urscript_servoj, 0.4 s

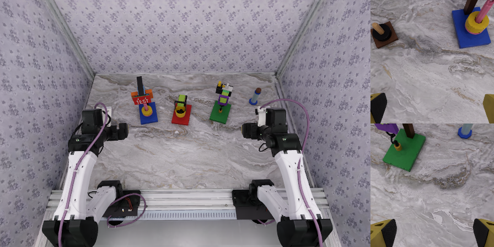R joints 1 50 51 -51 -2 -1, 249 -296 199, 64 3 -77, 4 -100 0, 72. L joints 0 50 51 -51 0 0, 250 313 200, 64 3 -77, 4 -100 -1, 92. Camera -169 -1 957, 50 0 -86, 0 -100 -1
servoj([0.0145, 0.8648, 0.8911, -0.8983, -0.0275, -0.0257]) # right
rq_move(57) # right
servoj([-0.0036, 0.8682, 0.8974, -0.8976, -0.0044, 0.0002]) # left
rq_move(3) # left

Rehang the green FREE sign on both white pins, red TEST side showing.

halt
